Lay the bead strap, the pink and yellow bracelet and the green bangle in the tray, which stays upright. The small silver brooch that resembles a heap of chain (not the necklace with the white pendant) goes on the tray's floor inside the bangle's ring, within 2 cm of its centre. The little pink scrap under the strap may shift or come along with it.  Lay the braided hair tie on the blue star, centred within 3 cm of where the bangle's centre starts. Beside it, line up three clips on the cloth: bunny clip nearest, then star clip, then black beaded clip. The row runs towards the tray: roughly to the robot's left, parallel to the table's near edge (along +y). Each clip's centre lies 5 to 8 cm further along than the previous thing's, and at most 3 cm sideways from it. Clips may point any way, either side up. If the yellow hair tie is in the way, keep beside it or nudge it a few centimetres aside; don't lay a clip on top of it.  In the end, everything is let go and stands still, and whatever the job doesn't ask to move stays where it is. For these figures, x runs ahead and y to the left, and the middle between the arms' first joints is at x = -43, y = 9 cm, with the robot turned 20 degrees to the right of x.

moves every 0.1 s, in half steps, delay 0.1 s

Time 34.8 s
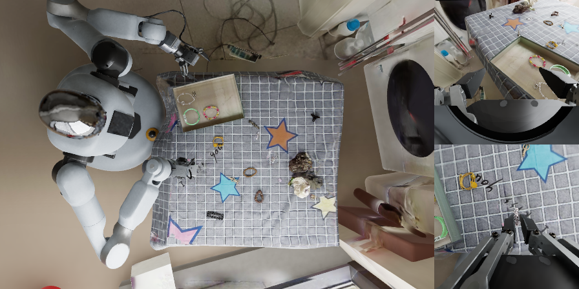C593 R494978225542591497492500400013e420903148 L507959326568559456445500416099e367911373

R497502638500460500490
R498508634500462500490
R498518634498464501490e589510571
R500526633498466501490e590502579
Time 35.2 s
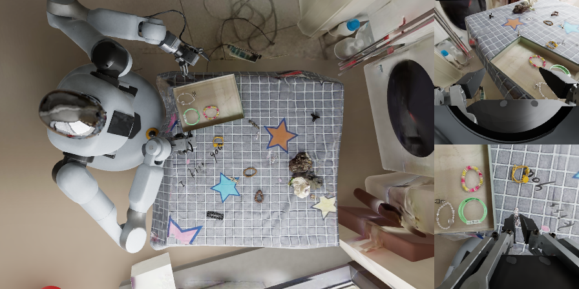C593 R494978255541591509520501402013e436910161 L507959326568559456445500416099e367911373

R500538611498474501490
R501548592498482501490
R497552559498492501490
R497548536e530494533
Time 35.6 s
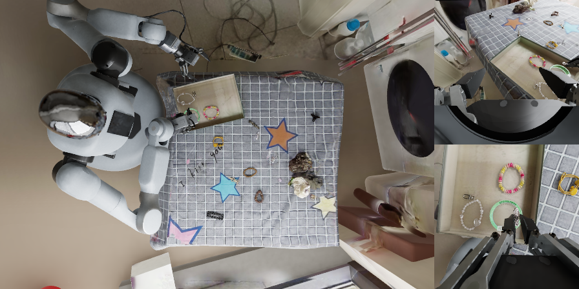C593 R494985277540590516536500407013e449913175 L507959326568559456445500416099e367911373

R498540516e526482518
R502528506
R500522500
R498518501
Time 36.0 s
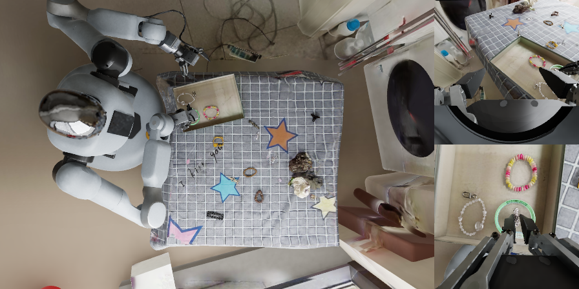C593 R494992280540591515536500407013e452912179 L507959326568559456445500416099e367911373

R498510501501498502514
R498506501501498502512e506490500
R499504498500500500509e507490502
hold
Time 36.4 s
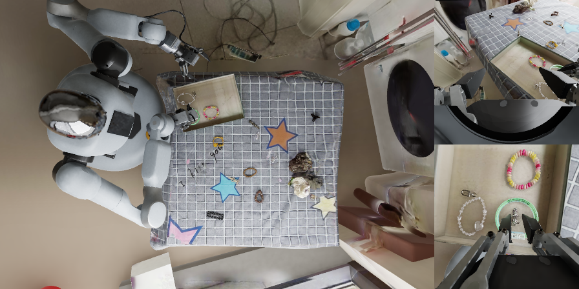C593 R494993280539591516537501407023e453912179 L507959326568559456445500416099e367911373

hold
hold
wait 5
R507476495
R511452489
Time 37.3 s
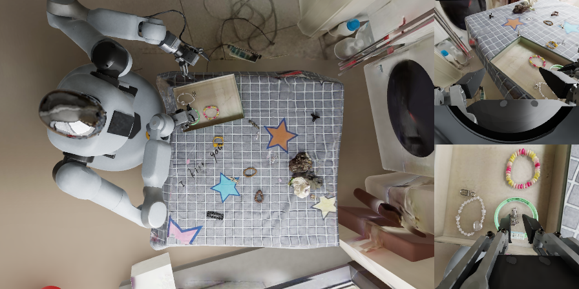C593 R493993280539591516537501407024e453911179 L507959326568559456445500416099e367911373

R540434465
R562432444499502498500
R586442422499508498500e501426448
R591456418501508497500e498424449
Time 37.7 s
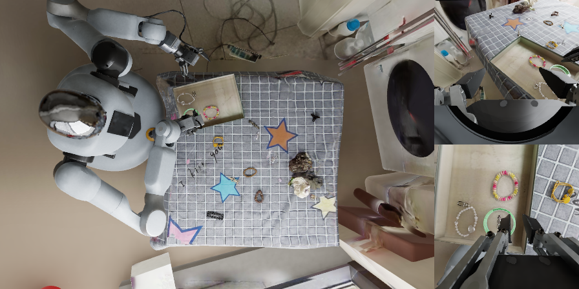C593 R502982272538591515536501407024e454903172 L507959326568559456445500416099e367911373

R600474404499510498500
R597486402500510500500
R599492402499512498500
R599496400497512499500e498448479
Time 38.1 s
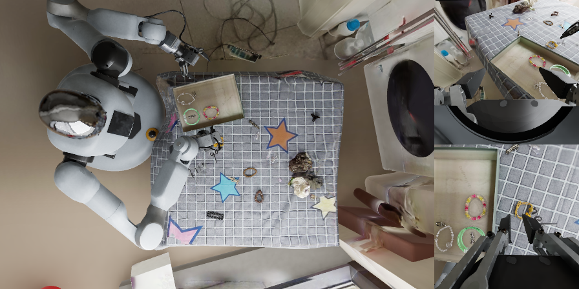C593 R521977254540591514531501405024e452891164 L507959326568559456445500416099e367911373

R597504402498510501500e506446489
R601508395497510499500
R593520396497512499500
R588524400498512501500
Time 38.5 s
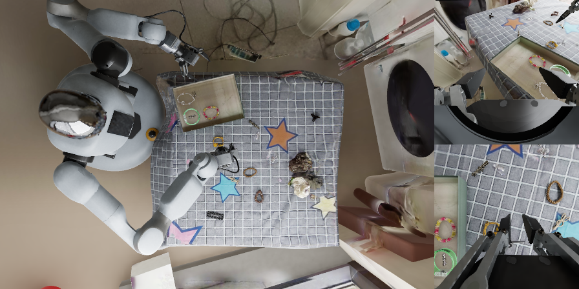C593 R540978236541590512525501403024e453883162 L507959326568559456445500416099e367911373

R570524421498508501500e520472514
R556522440498506501500e524466517
R535518458
R524516467
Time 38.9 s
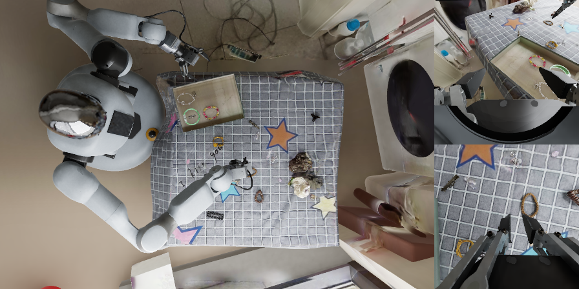C593 R554982223541591510521501402024e456880164 L507959326568559456445500416099e367911373

R509510484
R500506494e506484504
R498504501e506482504
hold
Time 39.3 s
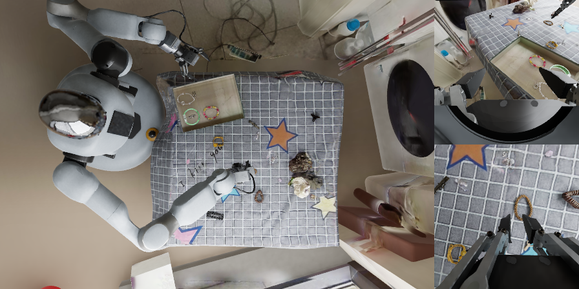C593 R556984220541591509521501402024e457879165 L507959326568559456445500416099e367911373

hold
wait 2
R506520500
R515542501
R515548501
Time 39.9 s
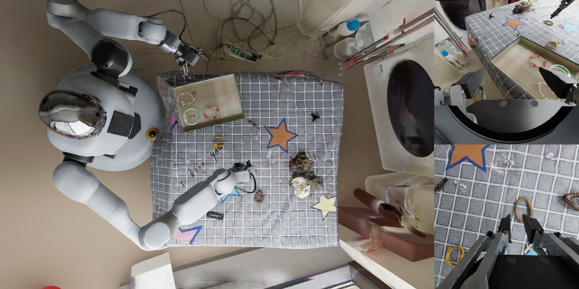C593 R557986220541591509521500402024e458878167 L507959326568559456445500416099e367911373

R515542499e522500530
R514530497e521488526
R510522492
R508514493
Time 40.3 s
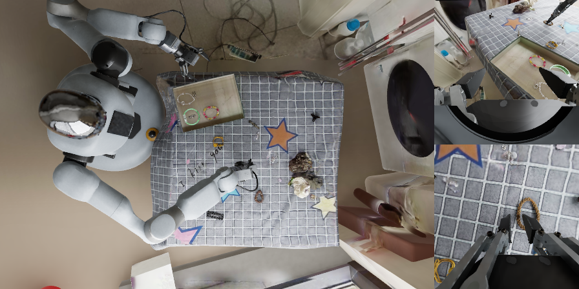C593 R560993221541591509521501402024e462880172 L507959326568559456445500416099e367911373

R504510499
R500508500500500500489
R500508500500500500489e510484509
R498506501500500500480e510484509
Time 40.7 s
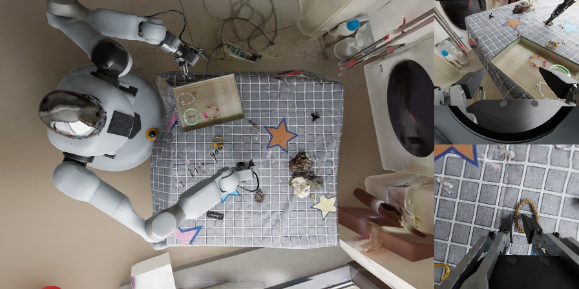C593 R561995221541591510520501402015e463880174 L507959326568559456445500416099e367911373

R498504494498500501485
R497502497500500500494
hold
hold
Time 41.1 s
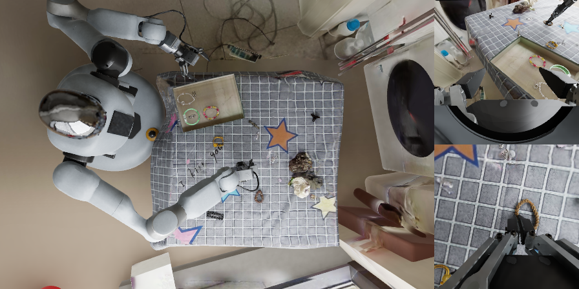C593 R561995221541591509521501402005e464878174 L507959326568559456445500416099e367911373

hold
R497490499
R499478498
R502462499
R503454501
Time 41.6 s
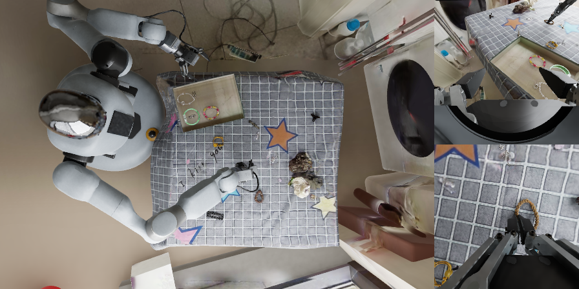C593 R560993220541591509521500402005e463877173 L507959326568559456445500416099e367911373

R503470503e502474499
R501488504e504484505
hold
R499502503
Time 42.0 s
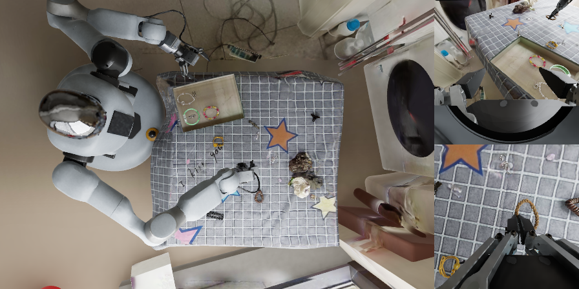C593 R561988220541591509520501402005e463872172 L507959326568559456445500416099e367911373

hold
hold
R479490489
R456482474
R421486451
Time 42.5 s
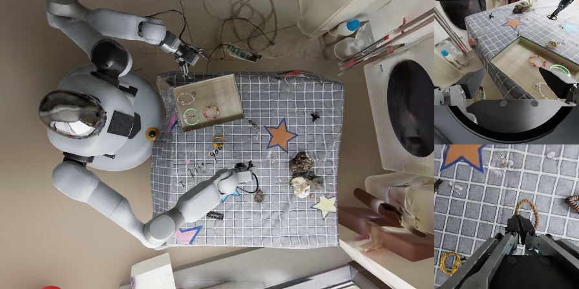C593 R558987219541591509521501402005e461871169 L507959326568559456445500416099e367911373

R396496441
R392512443
R400522453
R428526468
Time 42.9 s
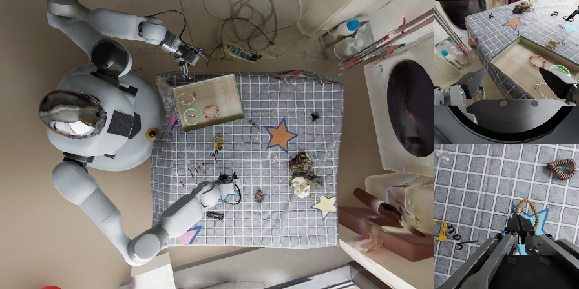C593 R540987206542590509520500402005e449867156 L507959326568559456445500416099e367911373

R450528476
R473524491
R483524494
R491518499e506500504
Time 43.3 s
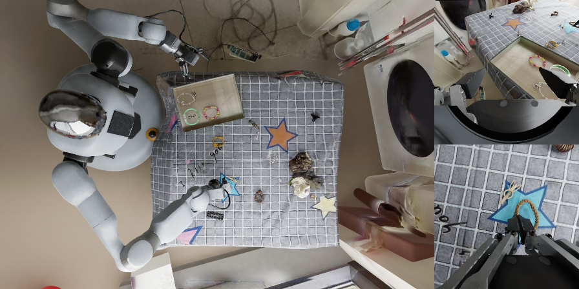C593 R531992201541591509521500402005e443868151 L507959326568559456445500416099e367911373

R495514498e508498505
R499506498498500501514
R502502499500500500514
R502500499500500500511
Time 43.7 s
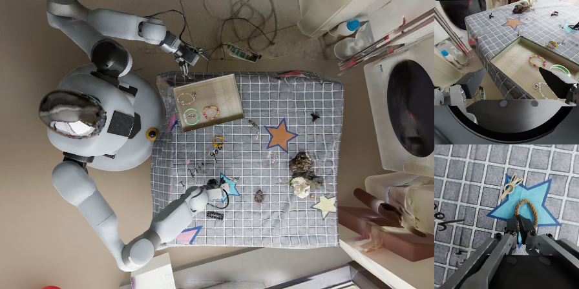C593 R530994201541591509521501402011e444868152 L507959326568559456445500416099e367911373

hold
hold
hold
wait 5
R504474505500506500513
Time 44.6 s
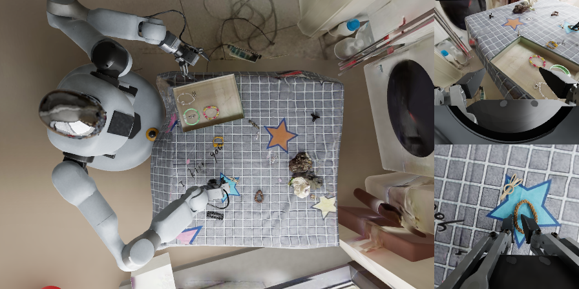C593 R530994201541591509521501402018e444868152 L507959326568559456445500416099e367911373

R506448510500510500513
R515442527501530497508
R517454532501550497500
R511472545502554499500
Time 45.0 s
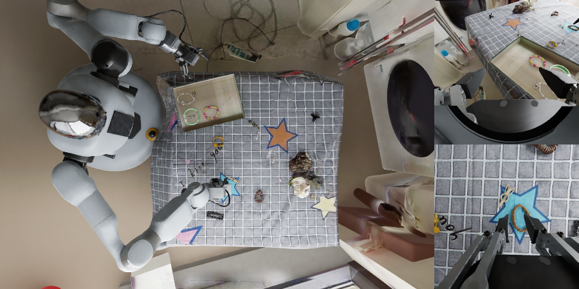C593 R532986202542591500501500400030e444866152 L507959326568559456445500416099e367911373

R514480542502556499500e536546533
R512490536502546499500e531548531
R511496530504536499500
R512502519502524499500
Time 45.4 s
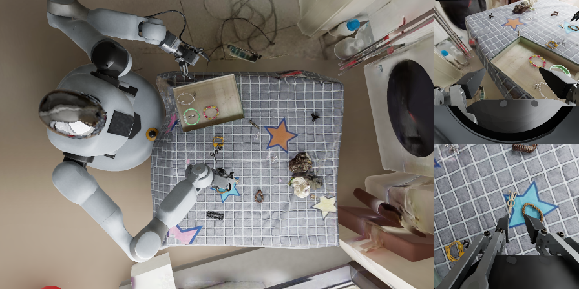C593 R533983208539591485465500406030e451873158 L507959326568559456445500416099e367911373

R510506515500514500500
R505504509499508498500
R503502503
hold
